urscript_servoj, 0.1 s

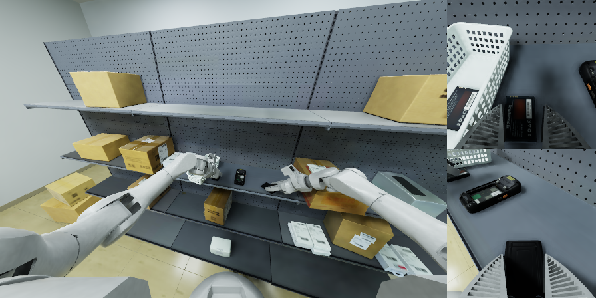R joints -61 -57 -14 -100 37 -43 30, 483 -272 20, 58 43 -69, 60 -80 1, 55. L joints 32 27 41 -89 -67 54 34, 588 70 33, 68 -20 -71, -28 -96 0, 57. Base. Camera -106 26 592, 89 0 -46, 0 -100 0
servoj([-1.0624, -0.9896, -0.2377, -1.7381, 0.6426, -0.7471, 0.5152]) # right
rq_move(137) # right
servoj([0.5569, 0.4661, 0.7176, -1.5454, -1.1706, 0.9341, 0.5862]) # left
rq_move(135) # left
set_base([0.000, 0.000, 0.0000])

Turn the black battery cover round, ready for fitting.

servoj([-1.0642, -0.9896, -0.2360, -1.7398, 0.6449, -0.7493, 0.5151]) # right
rq_move(161) # right
servoj([0.5536, 0.4661, 0.7241, -1.5315, -1.1616, 0.9249, 0.5731]) # left
rq_move(132) # left
set_base([0.000, 0.000, -0.0001])
